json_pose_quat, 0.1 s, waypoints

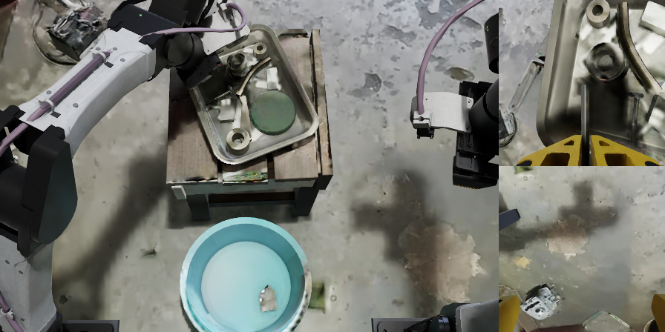R 285 -329 493, -1 -1 -100, 98 -21 -1, 91. L 470 69 428, 38 -23 -89, -82 -53 -22, 4. Camera 16 -4 1201, 32 0 -95, -1 -100 0
{"right": {"position": [0.285, -0.329, 0.493], "rotation": [0.001, -0.776, -0.630, 0.008], "gripper": 0.091}, "left": {"position": [0.470, 0.069, 0.428], "rotation": [0.004, 0.845, -0.483, 0.229], "gripper": 0.004}}

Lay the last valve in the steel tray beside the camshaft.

{"right": {"position": [0.285, -0.329, 0.492], "rotation": [0.001, -0.776, -0.631, 0.003]}, "left": {"position": [0.483, 0.068, 0.434], "rotation": [0.025, 0.833, -0.499, 0.239], "gripper": 0.000}}
